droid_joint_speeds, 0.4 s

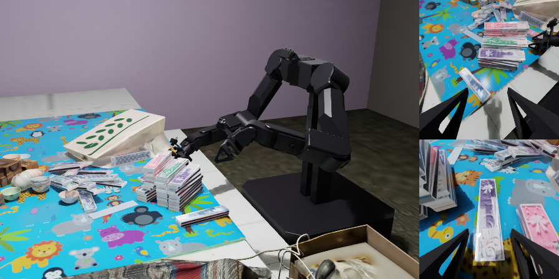R joints -28 12 27 -63 -22 0 32, 602 -148 27, 77 22 -60, 29 -96 1, 77. L joints 34 -45 -23 92 59 -18 -63, 520 279 233, 57 -42 -71, -60 -80 -1, 72. Camera 1076 1686 853, -32 -88 -34, -94 34 0

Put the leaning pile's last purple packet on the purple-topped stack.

[0.00, -0.01, 0.00, 0.08, 0.00, 0.02, -0.07, 0.22, 0.00, 0.00, 0.00, 0.00, 0.00, 0.00, 0.00, 0.28]
